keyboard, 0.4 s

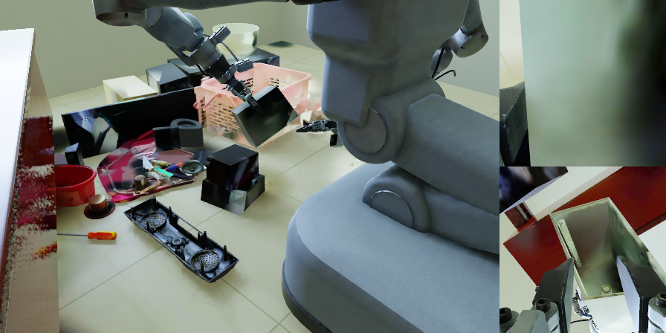R 164 560 1114, -89 -3 -46, 41 -47 -78, 30. L 22 469 1070, 66 75 -1, 25 -24 -94, 74. Camera 780, 0 53 85, 100 0 0

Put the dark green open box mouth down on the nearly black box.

R> a1 L> a31 s1 i7 e10 j10 x41
